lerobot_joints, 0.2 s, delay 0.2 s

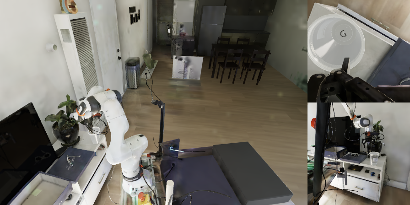R joints -62 35 6 -102 -6 138 -63, 355 -552 709, -3 0 -100, -18 98 1, 87. Camera -61 712 1743, -11 -85 -52, -99 13 0
{"j1.pos": -62.1, "j2.pos": 35.1, "j3.pos": 5.9, "j4.pos": -101.8, "j5.pos": -6.4, "j6.pos": 137.7, "j7.pos": -62.5, "grip.pos": 100}

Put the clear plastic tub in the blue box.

{"j1.pos": -65.2, "j2.pos": 39.9, "j3.pos": 8.1, "j4.pos": -96.5, "j5.pos": -6.9, "j6.pos": 137.7, "j7.pos": -65.2, "grip.pos": 100}
